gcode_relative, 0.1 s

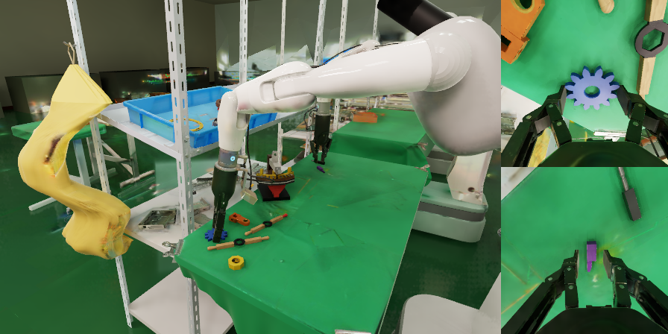R 419 -413 50, 1 -2 -100, -59 -81 2, 35. L 514 335 7, 14 11 -98, -63 77 -1, 72. Camera 2 988 551, 47 -81 -35, -86 -51 0

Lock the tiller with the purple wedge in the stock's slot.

T1 G91 G1 X-0.8 Y-0.4 Z-6.5 A0.0 B0.0 C0.0 S33.7
T2 G91 G1 X0.0 Y0.0 Z0.0 A0.0 B0.0 C0.0 S60.0
